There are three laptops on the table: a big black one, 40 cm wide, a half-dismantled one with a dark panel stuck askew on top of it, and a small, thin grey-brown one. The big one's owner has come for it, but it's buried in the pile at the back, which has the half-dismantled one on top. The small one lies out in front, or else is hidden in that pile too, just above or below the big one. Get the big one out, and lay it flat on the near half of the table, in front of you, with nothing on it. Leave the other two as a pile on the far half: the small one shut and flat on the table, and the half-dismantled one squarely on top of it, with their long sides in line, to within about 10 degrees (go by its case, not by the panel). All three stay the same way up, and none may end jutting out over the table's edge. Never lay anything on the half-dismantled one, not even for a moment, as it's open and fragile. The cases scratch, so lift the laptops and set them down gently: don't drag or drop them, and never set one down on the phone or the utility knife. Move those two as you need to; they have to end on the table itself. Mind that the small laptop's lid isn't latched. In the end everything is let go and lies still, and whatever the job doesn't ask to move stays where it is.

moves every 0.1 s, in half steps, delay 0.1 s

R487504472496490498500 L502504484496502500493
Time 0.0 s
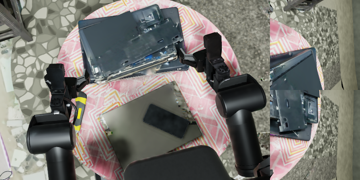C579 R553756341473560575595501533107e589718219 L443758317497561579600499504107e455719191

R477510443495480493500 L506506468492506501493
R464516409491468491493e574476470 L506510448486508502485e461488469
R455522388487460488493e588468474 L509512439484510502488e454484462
R455522382487458486490 L510512435484512502482
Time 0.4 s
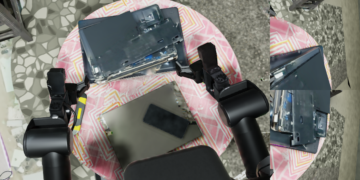C579 R547758328464565567588499548104e598715215 L444759309500567574600499500095e451718188

R452522380487458488494 L512514433482512502487
R453524382487456488492 L510516433480512502479
R451526382487454488494 L510518435480514502484
R455532384487458488495 L507524440486510502486
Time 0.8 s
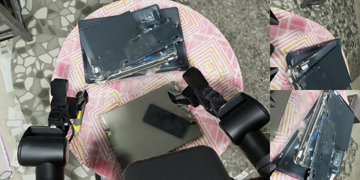C579 R537762304452574548568497573094e612709213 L446763295506577564600500491072e445715181

R455538386489462489500 L507532444490506503493
R461540403491468491500 L507540459492504501500
R465538417491472493500 L505542474494504499500
R476530445495480495500 L502536484
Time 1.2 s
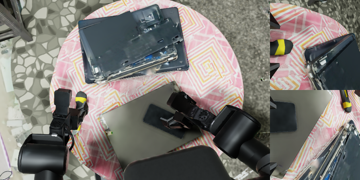C579 R529770283448580529547499588091e618705215 L448769287508581558599500487062e443712176

R484522462496486496500 L501526488
R492510481498494498500 L503514494
R497502494 L500506496e490496501
Le490496501
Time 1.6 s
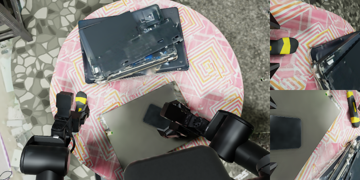C579 R526773276448582523540500592091e619705217 L448773285508582557599500486062e443712175

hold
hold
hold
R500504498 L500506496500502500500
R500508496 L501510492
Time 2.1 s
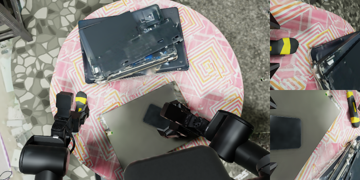C579 R526773276448582523540500592091e619705217 L448773285508582557599500486062e441711175

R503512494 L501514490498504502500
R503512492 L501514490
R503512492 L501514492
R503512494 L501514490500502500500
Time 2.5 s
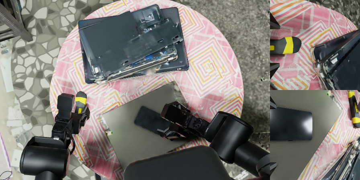C579 R527775275447582523540500592091e619704216 L448776283509582557599500484062e441710174

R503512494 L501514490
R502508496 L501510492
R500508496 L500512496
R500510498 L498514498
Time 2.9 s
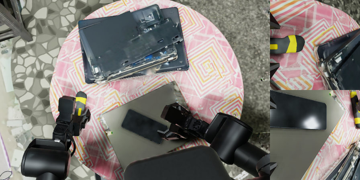C579 R527777275447582523540500592091e619704216 L448778282509582557599500483062e440710173

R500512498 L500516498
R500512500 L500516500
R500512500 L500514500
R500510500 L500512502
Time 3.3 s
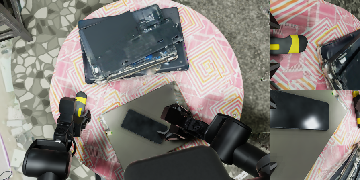C579 R527779274448582523540500592091e619704216 L448781282509582557599500483062e441710173

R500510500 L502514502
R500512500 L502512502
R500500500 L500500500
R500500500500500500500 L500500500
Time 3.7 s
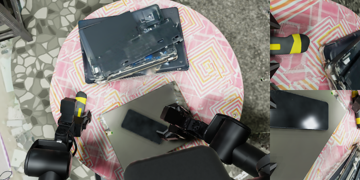C579 R526780274447581523540500592092e618705216 L448784281509582556599500483062e441710173

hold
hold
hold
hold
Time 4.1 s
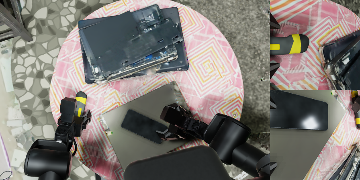C579 R526780275446581524540500592091e618705216 L448783282509582557599500483062e441710173

R498480498
R492458497
R453460490
R422478481500502500500
R414486476
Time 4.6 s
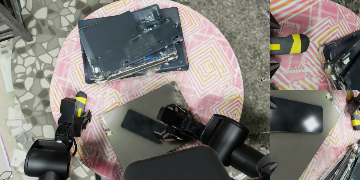C579 R522775273448582524541499591091e616707216 L448784282509582557599500483062e441710173

R423486483
R449492490
R461494491
R480498498
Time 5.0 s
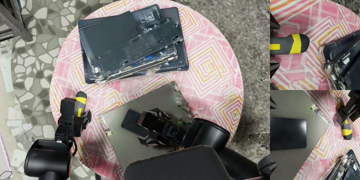C579 R509773269448582523541500591091e606712216 L448784282509582557599500483062e441710173

R490498499
hold
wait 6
R500504502
R500510502
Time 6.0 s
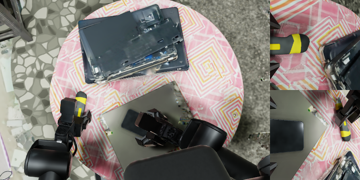C579 R507773269447582523541500591091e604713216 L448784282509582557599500483062e441710173

R502514500
R502516500500502498500
R502516500 L500498500
R500516498 L498498500
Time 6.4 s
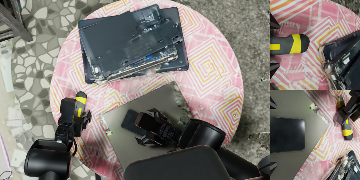C579 R507776269448582524541499591091e604713216 L448784281509582557599500483062e441710173

R500516498
R500516498
R500516498
R502516498498502500500
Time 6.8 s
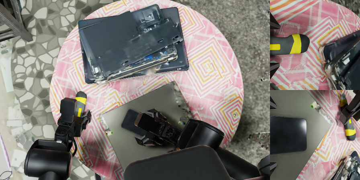C579 R507779269448582524542499591091e603713216 L448784281509582557599500483062e441710173

R502514498 L500498502
R502510498
R502510498
R500508498
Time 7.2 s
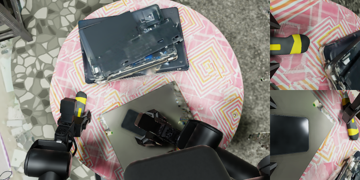C579 R507781269448582524542500591091e603713216 L448783281509582557599500483062e441710173

R500508498
R500508500
R502510498
R500500500
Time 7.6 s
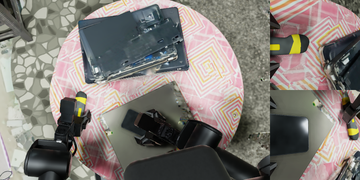C579 R507782270448582525542500591091e603713216 L448783282509582557599500483062e441710173

R500500500500500500500
hold
hold
R502502498
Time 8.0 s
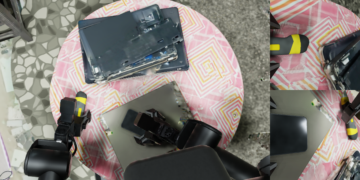C579 R506782270448581525542500591091e603713216 L448783282509582557599500483062e441710173

R502502498
R505496495 L500502500
R509490491498500498500 L500504498
R505490495498500498467 L500504498500500500460
R500494500500500500467 L500504498498500500460
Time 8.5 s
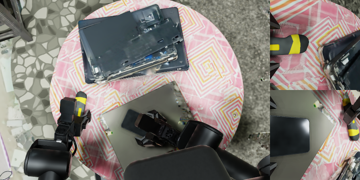C579 R507781269449582524542500591086e603713216 L448783282509582557599500483056e441710173

R498498502500500502477 L500504498498500500464
R498500500500500502484 L500502498500500500481
R500500500500500500484 L500502498500500500480
R500500500500500500484 L500502498500500500480
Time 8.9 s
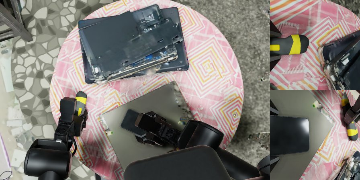C579 R507781269448582524542500591075e603713215 L448783282509582557599500483034e441710173

R500490500 L500492498
R500480500 L500482498
R502456504 L498456500
R505438507 L496438504
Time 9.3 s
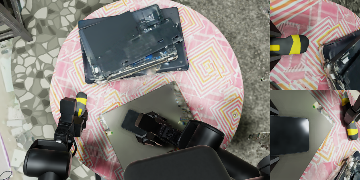C579 R508778268449583524542500591075e604713215 L449781281510582556599500483034e441710173

R539448529502512502490 L477442509502484500490
R569466546502522502490 L458456511502470500490
R602486560500530498490 L455474559502472500490
R613494566500532500490 L453486607504478500490
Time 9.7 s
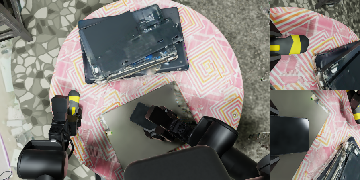C579 R518770275451582529551500586075e608710212 L443773283502583556600500496034e444712175

R619498570502532500490 L462486634504486500490
R621498569502532498490 L472490634502494500490
R619496568502532498490 L475498624504496500490e481506615
R619498568502534500490 L477510606504494500490
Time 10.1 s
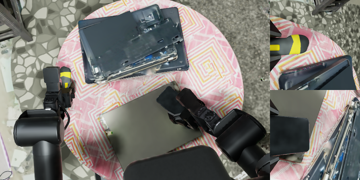C579 R542770288459582539569500572075e612706205 L436772306497583556600500505034e445718197

R619498568502534500490 L486532565
R621498569500532500490 L496548534
R609496581502534500490 L501546508
R601494596502538498490 L502530504e487496505
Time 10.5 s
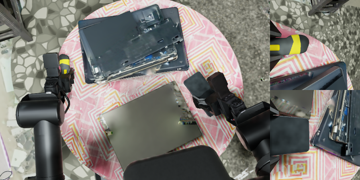C579 R565770301469583547584501554075e611706203 L434780318496582557600500507034e444718208

R561492618504534500490 L500516504e484496502
R530490636504530500490 L496510502
R493488642504526500490 L500502504
R477486646506524501490
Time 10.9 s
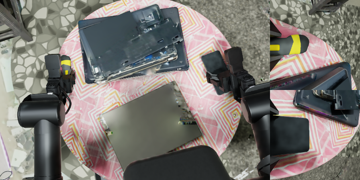C579 R577771323482583552595500533075e602713217 L434783318496582557600500507034e442717209

R468510621504516502490
R477536596504514502490e464504582
R488554551502508500490e489498543 Le488496501
R496560518 Le486496500
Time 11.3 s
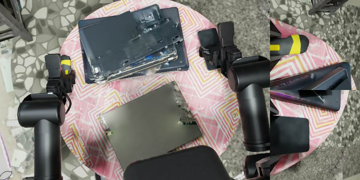C579 R573776345488582556598500521075e592717236 L434783318496582558600500507034e442717209

R500548502
R498532502
R497516506
R497508506e517494508
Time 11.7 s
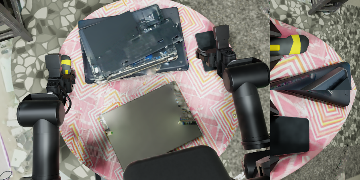C579 R573786345489582556598499520075e592717238 L434783318496582558600500507034e441717209

R498502504e517494506
hold
hold
hold
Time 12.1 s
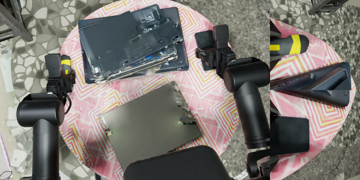C579 R573786346489582556598500520075e594716238 L434783318496582558600500507034e440717209

hold
Le470488500
Le443476501
Le435470504
Le433466508
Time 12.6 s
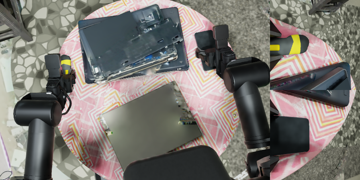C579 R573786346489582556598500520075e594716238 L434783318497582558600499507034e434714209

L490502497e428458512
L488502497e430454516
L481502494e427448520
L475502491497496506490e431444524
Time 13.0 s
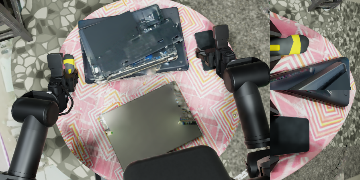C579 R573786346489582556598500520075e594716238 L437783319499581558600498505034e423708212

L477502491498496504490e430438528
L477504491498494504490e434434534
L473506487496494502490e439430537
L472508485496494502490e441426543
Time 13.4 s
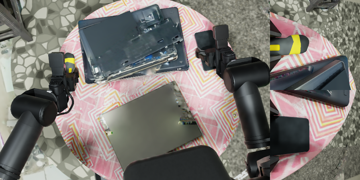C579 R573786346489582556598500520075e594716238 L437783320499581558600499503034e414700216

L469506486498492502490e444418552
L464508482496490504490e445408560
L452512478496488504490e445398570
L443514473493486505490e447394572
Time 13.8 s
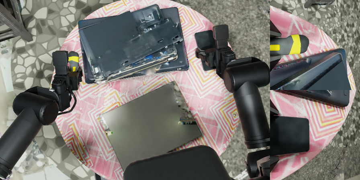C579 R573786346489582556598500520075e594716238 L442782322502580559600498500034e410694222

L429516470493484505490e453404561
L417516468493480507490e456412549
L411518465493480507490e461422538
L409516465493478507490e465434526
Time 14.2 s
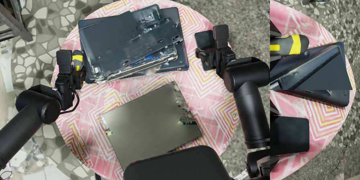C579 R573786346489582556598499520075e594716238 L445782322504580560600497497034e408690227

L409516465491478507490
L409516465491478507490
L415516468493478505490e475460503
L421516469493480505490e477462505
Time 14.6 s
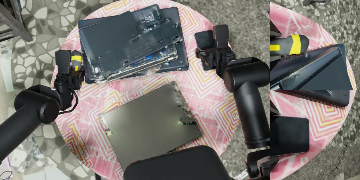C579 R573786346489582556598499520075e594716238 L444782322503580559600498497034e407686230

L417516470493480507490
L415514470493478505490
L417514470493476505490
L442514477496484504490
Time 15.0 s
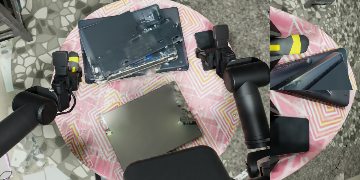C579 R573786346489582556598499520075e594716238 L439782321500581559600499501034e405683231

L470514478496490500490
L480510484496494502490
L489504493
L495502495
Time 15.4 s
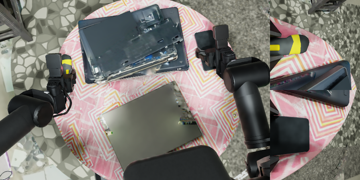C579 R573786346489582556598499520075e594716238 L434783319496582558600500506034e404682230

L496504496
L496502498
hold
hold
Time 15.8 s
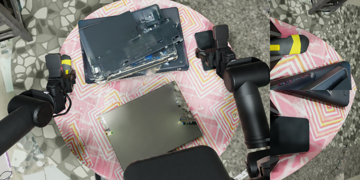C579 R573786346489582556598499520075e594716238 L434783318496582557600500506034e404682230

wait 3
R502502498500500500514 L498502498500500500526
R502502498500500500514 L498502498500500500526
R500502498500500500512 L500500500500500500521
L504500500500500498506
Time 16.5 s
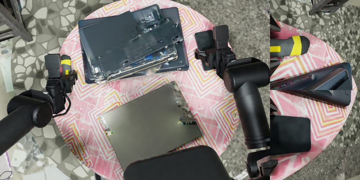C579 R573786346489582556598499520086e594716238 L433784318496582557600501507055e404682230

L504500500
hold
hold
hold
R500466500500500500481 L502470500500500500469
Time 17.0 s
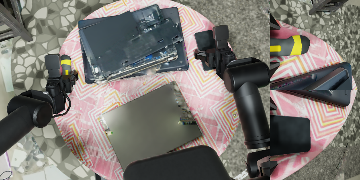C579 R573786346489582556598499520087e594716238 L433784318496582557600500507059e404681230

R500434500500500500481 L502440500500500500469
R500394502502500500505 L501402506502500500504
R500376496502500500515 L504380504502500500519
R494412479505478493500 L526406469494514497524
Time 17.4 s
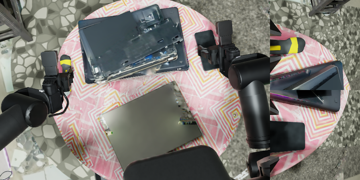C579 R572772344489583555598500521079e596715238 L434771317496583556600500507043e399675227

R488458462504458486494e597464493 L550442433486528496513
R486500434498448480480e615452485 L561476409482532498510
R488510430503446478482 L566492403482532498505
R481516423500444480479 L566500397480534498505
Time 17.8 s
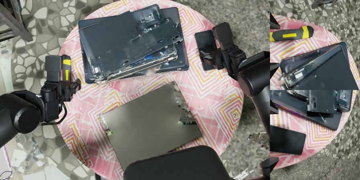C579 R569763336481583553587490548073e612709237 L443760303507588547599498489062e395667221

R481518421499444478486 L566500397480534498500
R481514425501444478481 L564498399480532498505
R481514423500444480487 L564500397480534496500
R483514423500446480481 L566500397480534496505
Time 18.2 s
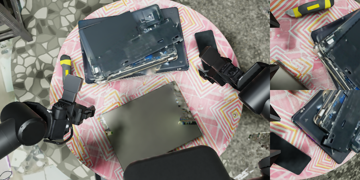C579 R565765322473585545558478578050e629696237 L457761281518594530594493466068e394666219

R483514423498446480486 L564500397480532498500
R481512425498444482480 L568498397480534498505
R482510429502444482486 L566500397478534497500
R482512427502446480481 L566500397478534497505
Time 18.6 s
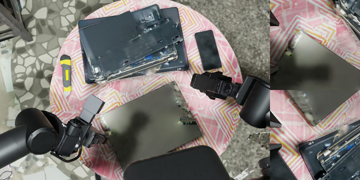C579 R561767307470589534519471594027e637684242 L470761260525596511583485447073e395667221

R481512425500446480487 L567502395480534496500
R481508435500454484488 L552524419484526496500
R486508446500462486493 L535544444488518499500
R490506463499472490491 L513546471494508501500
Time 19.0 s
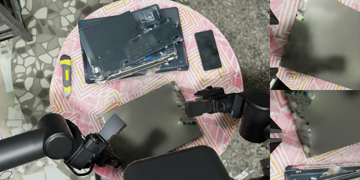C579 R558769293472593524481470593008e639679246 L482764242528596494571475434076e398673227

R493504473499480494495 L504540486
R499500490500490498500 L498522498
L500508496
hold
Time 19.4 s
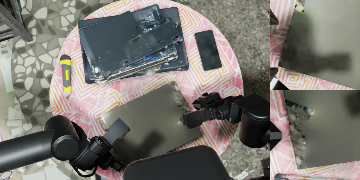C579 R557770288472594520468472591000e639679247 L483770240527596491569474433076e401677228

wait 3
R499530506 L498530500
R499556510 L498558500502502498500
R502564504 L499562494
R502540502 L499540492
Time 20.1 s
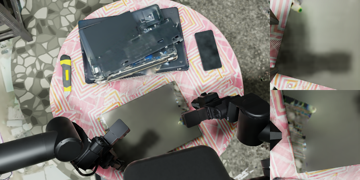C579 R557777289472594520468471590000e637682247 L483778240528596493568475432076e402679229

R500528500 L500528496
R498526500 L502526498
R493522495 L506520501
R489514493 L510512503
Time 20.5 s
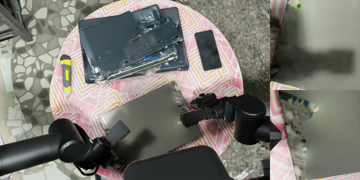C579 R557783290472594520469471590000e635685246 L483784240528596492568475432076e404682229

R483506488 L513502506
R485500488 L513496506
R483498488498498502500 L513494508500500498500
R483498488 L515494510502500496500
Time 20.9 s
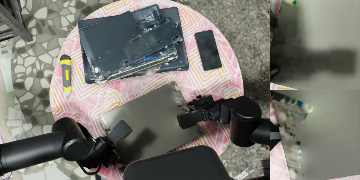C579 R555784289473594521469471590000e634687246 L484785240527596492569475432077e405684231

R480496486497498506500 L517492512503498494500
R476496481497496508500 L521490512503498494500
R470494478497494508500 L522488515505500493500
R472494479497496508500 L522488515505500493500
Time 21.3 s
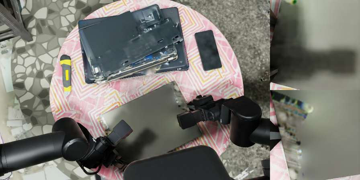C579 R555784289473594521469471590000e634687246 L485785240527596491569475432078e405684231

R472494481495496505500 L522488515503498494500
R472494479495496505500 L522488515503498494500
R472494481497496508500 L522488515505500495500
R472494481497496508500 L522488515505500493500
